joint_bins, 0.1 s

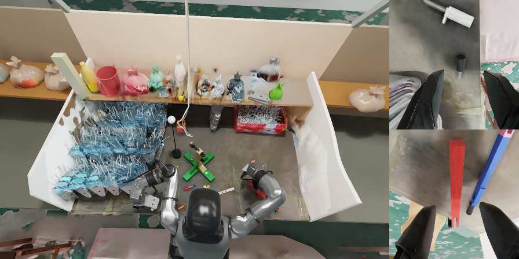R joints -127 -73 127 -6 50 71 60, 229 -279 93, -17 -18 -97, 74 -67 0, 45. L joints -106 22 110 -28 -17 -53 71, 102 305 74, 2 7 -100, -99 14 -1, 43. Camera -134 31 1120, 56 4 -83, 7 -100 1

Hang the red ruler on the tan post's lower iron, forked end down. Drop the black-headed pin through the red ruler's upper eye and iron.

128 128 128 128 128 128 128 142 129 129 129 128 127 129 129 136
